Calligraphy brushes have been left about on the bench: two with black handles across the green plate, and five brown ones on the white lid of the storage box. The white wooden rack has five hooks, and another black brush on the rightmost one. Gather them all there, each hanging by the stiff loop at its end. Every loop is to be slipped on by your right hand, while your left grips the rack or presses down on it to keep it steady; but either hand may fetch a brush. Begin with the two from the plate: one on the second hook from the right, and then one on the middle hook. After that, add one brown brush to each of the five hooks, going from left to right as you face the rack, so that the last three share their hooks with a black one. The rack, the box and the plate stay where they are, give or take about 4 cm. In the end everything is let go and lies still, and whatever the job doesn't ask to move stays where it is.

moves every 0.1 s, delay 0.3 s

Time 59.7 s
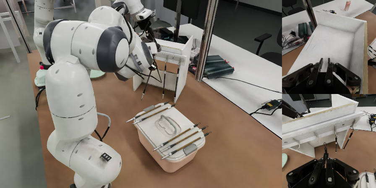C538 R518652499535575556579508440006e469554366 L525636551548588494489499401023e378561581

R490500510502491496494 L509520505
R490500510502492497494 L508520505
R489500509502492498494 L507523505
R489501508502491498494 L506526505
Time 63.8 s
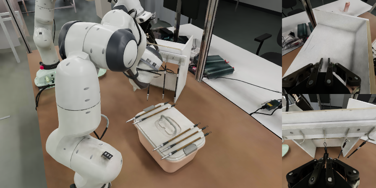C538 R518656505531569565590501456006e474557373 L526639551550586493488499401023e379562581

R506510518 L504527505
R506510518 L504527505
R506509516 L504527505
R505507514 L504527505
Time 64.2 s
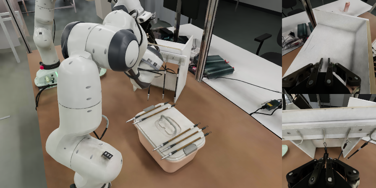C538 R519658507531569565590501456006e475558375 L526639551550586493488499401023e379562581

R504506513 L504527505
R504505511 L504527505
R504504511 L504527505
R503504511 L504527505
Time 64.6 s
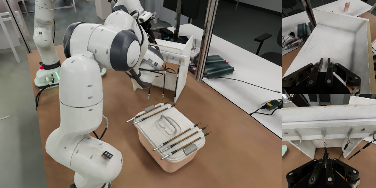C538 R519659508531569565590501456006e475559376 L526639551550586493488499401023e379562581

R503504510 L504527505
R501504507 L504527505
R500502504 L504527505
L504527505
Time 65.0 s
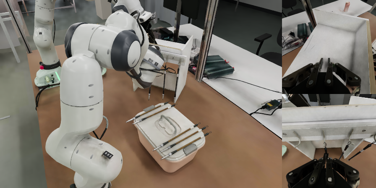C538 R520659510531569565590501456006e476560378 L526639551550586493488499401023e379562581

L504527505
R499498499 L504527505
R500499498 L504527505
R500499498 L504527505
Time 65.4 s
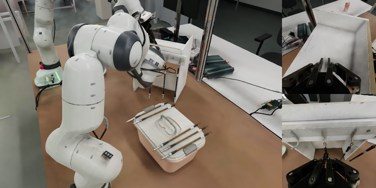C538 R520660511531569565590501456006e477561379 L526639551550586493488499401023e379562581

R500499498 L504527505
R499499498 L504527505
R499499498 L504527505
R499499498 L504527505
R499499498 L504527505
R499499498 L504527505
R499499498 L504527505
R499499498 L504527505
R499499498 L504527505
R499499498 L504527505
R499500498 L504527505
R499500498 L504527505
R500501498 L504527505
L504527505
L504527505
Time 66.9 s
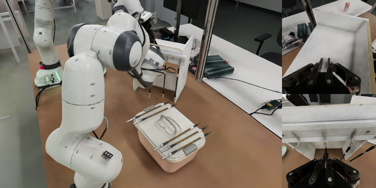C538 R520660511531569566590501457006e477561379 L526639551550586493488499401023e379562581

L504527505
L504527505
R501500500500500500514 L504530505
R501500500500500500510 L504532505
R498500490497502501509 L504535505
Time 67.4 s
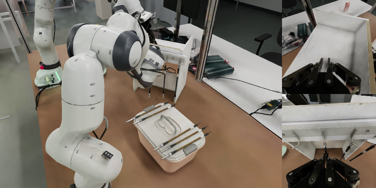C538 R520660511531569566590501457006e476561379 L526639551550586493488499401023e379562581

R495500479495504503500 L503537505
R496502469490507505500 L503537505
R497502470490506504500 L502537505
R499504464486507505500 L502537505
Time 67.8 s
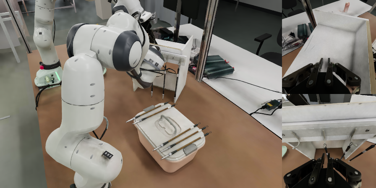C538 R519660510530570565589503455016e476560377 L526639551551586493488499401023e379562581

R501506460484509507500 L501537505
R503507457482511510500 L501537505
R504507456481511511500 L501537505
R505505456481511512500 L501537505
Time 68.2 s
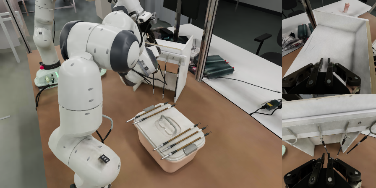C538 R519661502530579553584504446016e474557371 L527639551551586493488499401023e379562581

R507504457482510514500 L501537505
R507503459483510515500 L501537505
R508501462484510516500 L501537505
R509500465484510517500 L501537505
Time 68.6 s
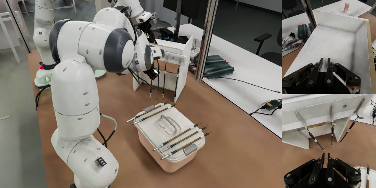C538 R520664488525591533576502435016e471554366 L527639551551586493488499401023e379562581

R508499467485509518500 L501537505
R509498468485509519500 L501537505
R509497470485508519500 L501537505
R510498472486507520500 L501537505
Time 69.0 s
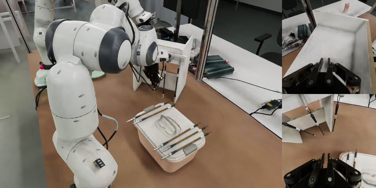C538 R522665473513598513567501426016e470553364 L527639551551586493488499401023e379562581

R511500476486506522500 L501537505
R511501479486506523500 L501537505
R512502483487505523500 L501537505
R513503487487504524500 L501537505
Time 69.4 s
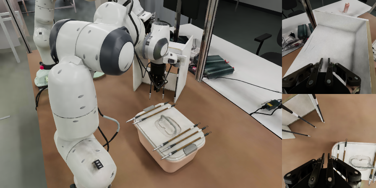C538 R524664460496600496560499420016e474554365 L527639551551586493488499401023e379562581

R512504491487503524500 L501537505
R512505495487503524500 L501537505
R511505502492502518500 L501537505
R510509508494501515500 L501537505
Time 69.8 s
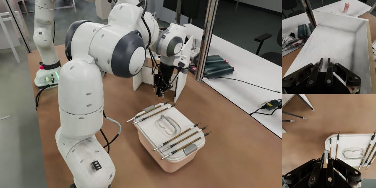C538 R526664450475595481555498416016e482558369 L527639551551586493488499401023e379562581

R508511510496500512500 L501537505
R506510510497500510500 L501537505
R506510509497500509500 L501537505
R507510508498500509500 L501537505
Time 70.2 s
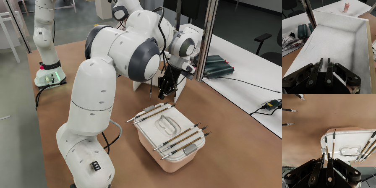C538 R528666448461588473554498416016e490564374 L527639551551586493488499401023e379562581

R507510507498500508500 L501537505
R507510507498500508500 L501537505
R507507508499500506500 L501537505
R506505508500501505500 L501537505
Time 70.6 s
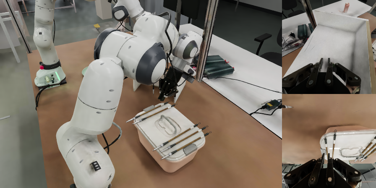C538 R528668448456585470554498416016e495568377 L527639551551586493488499401023e379562581

R506503508500501504500 L501537505
R505502507501500503500 L501537505
R505501507501500503500 L501537505
R504502507501500503500 L501537505
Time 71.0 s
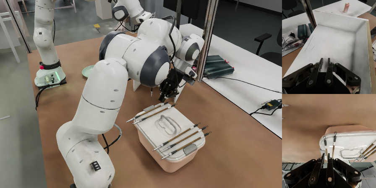C538 R528670448454583468554498416016e497570379 L527639551551586493488499401023e379562581

R504502506 L501537505
R503503505 L501537505
R502502503 L501537505
L501537505
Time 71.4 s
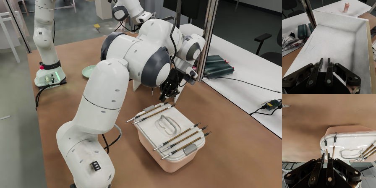C538 R529670449453582469554499416016e498571380 L527639551551586493488499401023e379562581

L501537505
R499498499 L501537505
R498498499 L501537505
R498499499 L501537505
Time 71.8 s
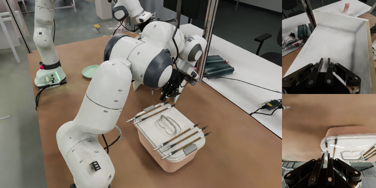C538 R530670450451582469554500416016e500573381 L527639551551586493488499401023e379562581

R498499499 L501537505
R499499498 L501537505
R499499498 L501537505
R500499498 L501537505
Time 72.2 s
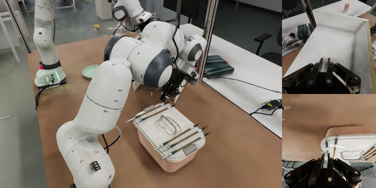C538 R530670450451582469554500416016e500573381 L527639551551586493488499401023e379562581

R500499498 L501537505
R500499498 L501537505
R499499498 L501537505
R499500498 L501537505
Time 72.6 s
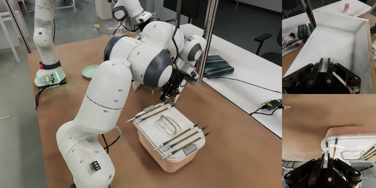C538 R530670450451582469554500416016e500573381 L527639551551586493488499401023e379562581

R499500498 L501537505
R499501498 L501537505
R499501499 L501537505
L501537505
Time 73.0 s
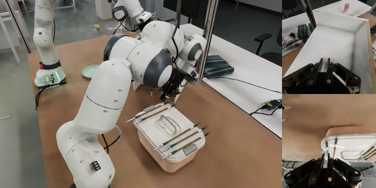C538 R530670450452582469554500416016e499573381 L527639551551586493488499401023e379562581

L501537505
L501537505
L501537505
L501537505
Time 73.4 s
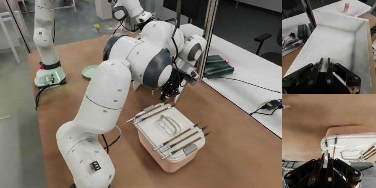C538 R529670449451582469554500416016e499572381 L527639551551586493488499401023e379562581

L501537505
L501537505
L501537505
L501537505
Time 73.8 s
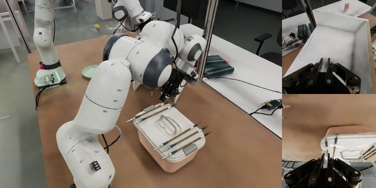C538 R529670449451582469554500416016e499572381 L527639551551586493488499401023e379562581

L501537505
L501537505
L501537505
R500508499 L501537505
R499513498500498500500 L501537505
R498514497 L501537505
R499515497 L501537505
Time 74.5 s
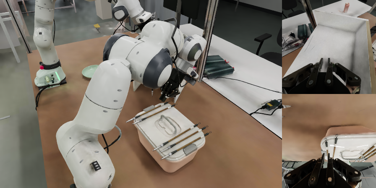C538 R530670450452582469554500416016e499572381 L527639551551586493488499401023e379562581

R501515498 L501537505
R502515499 L501537505
R503512500 L501537505
R503512500 L501537505
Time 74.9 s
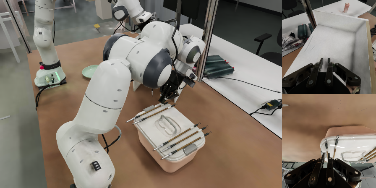C538 R528674449452582469554500416016e499572381 L527639551551586493488499401023e379562581

R503513501 L501537505
R503514501 L501537505
R503514501 L501537505
R503512501 L501537505
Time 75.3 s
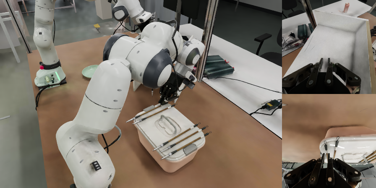C538 R528676449452582469554500416016e499573381 L527639551551586493488499401023e379562581

R504509501 L501537505
R504507501 L501537505
R504506501 L501537505
R504506501 L501537505
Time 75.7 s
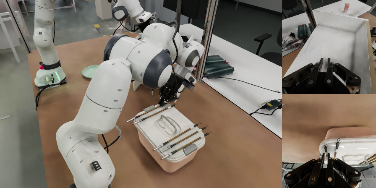C538 R528678449452582469554500416016e499573381 L527639551551586493488499401023e379562581

R504506501 L501537505
R504505501 L501537505
R503504502 L501537505
R503503502 L501537505
R503503502 L501537505
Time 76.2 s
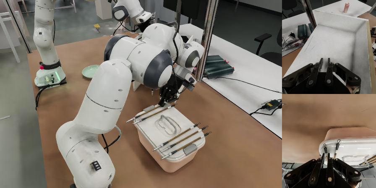C538 R528678448452582469555500416016e500573381 L527639551551586493488499401023e379562581

R503503502 L501537505
R503503502 L501537505
R502503501 L501537505
R502503501 L501537505
R502503501500500500484 L501537505
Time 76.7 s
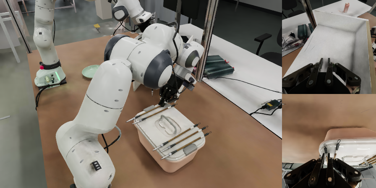C538 R529678449452582468555500417016e500573382 L527639551551586493488499401023e379562581

R502503501500500500484 L501537505
R502503501500500500487 L501537505
R501503501500500500493 L501537505
R501503501500500500493 L501537505
R501503501500500500493 L501537505
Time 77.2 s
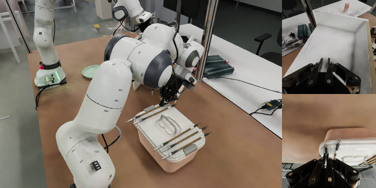C538 R529678449453582468556500417007e500573382 L527639551551586493488499401023e379562581

R501503501 L501537505
R501503501 L501537505
R501503501 L501537505
R501503501 L501537505
R501497501 L501537505
R501491501 L501537505
R497480502500501499493 L501537505
R493468502501501498493 L501537505
R477453508504502493493 L501537505
R461440512507503489493 L501537505
R452442517509503486493 L501537505
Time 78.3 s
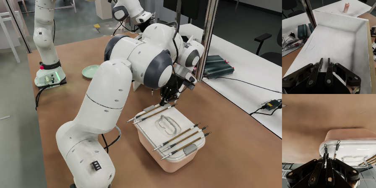C538 R530677450453583469556500417007e498572381 L527639551551586493488499401023e379562581

R448451517510503485493 L501537505
R450462515510503485493 L501537505
R463477506507504489493 L501537505
R467484508508503490493 L501537505
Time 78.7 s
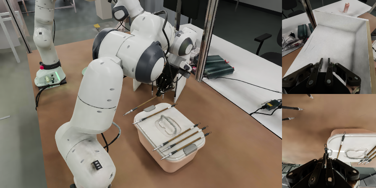C538 R521663458464590476557501418007e490565377 L527639551551586493488499401023e379562581

R469488514510502489493 L501537505
R469488518510502488493 L501537505
R466488522511501486493 L501537505
R466488524512499484493 L501537505
